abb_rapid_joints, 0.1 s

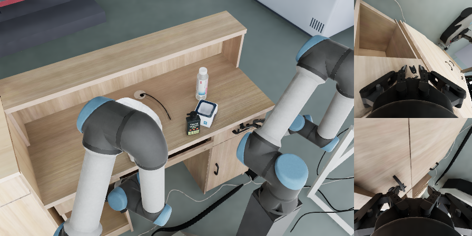R joints -253 -45 131 -130 -46 -21, 369 -495 -108, 50 71 -50, -71 0 -71, 85. L joints -236 -53 147 -152 -45 81, 383 315 -70, 38 70 -61, -60 69 41, 36. Camera -332 300 1202, 57 -31 -76, -47 -88 0
T_ROB_R: MoveAbsJ [-252.5,-44.7,131.0,-129.9,-46.5,-21.5], vmax, fine, tool0;
T_ROB_R: g_MoveTo 85.0;
T_ROB_L: MoveAbsJ [-235.7,-53.1,146.7,-152.4,-44.9,81.0], vmax, fine, tool0;
T_ROB_L: g_MoveTo 35.8;

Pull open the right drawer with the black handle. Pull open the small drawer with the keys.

T_ROB_R: MoveAbsJ [-251.3,-43.4,131.3,-132.2,-45.6,-20.3], vmax, fine, tool0;
T_ROB_L: MoveAbsJ [-234.1,-50.8,146.7,-156.0,-44.1,82.8], vmax, fine, tool0;
T_ROB_L: g_MoveTo 35.7;
